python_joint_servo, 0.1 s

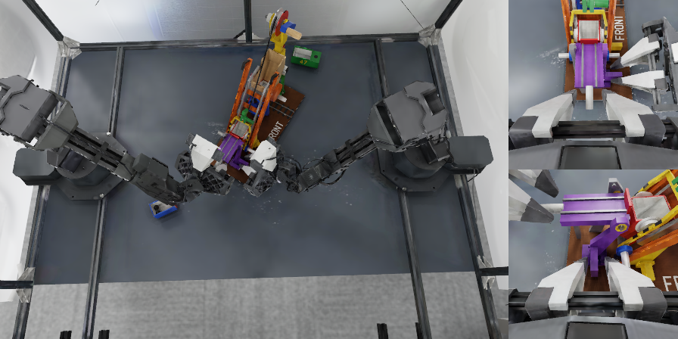R joints 14 28 30 72 -45 -36, -4 17 34, 46 73 -51, 84 -54 0, 24. L joints -25 9 32 58 59 -120, -23 95 93, 60 -37 -71, -53 -85 0, 37. Camera -319 -13 968, 30 1 -95, -2 -100 -1
right.servo_j([0.250, 0.495, 0.519, 1.255, -0.780, -0.628])
right.gripper.move(0.024)
left.servo_j([-0.440, 0.165, 0.558, 1.020, 1.029, -2.100])
left.gripper.move(0.037)

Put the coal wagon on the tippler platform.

right.servo_j([0.264, 0.473, 0.541, 1.266, -0.785, -0.629])
left.servo_j([-0.461, 0.145, 0.553, 0.998, 1.056, -2.087])
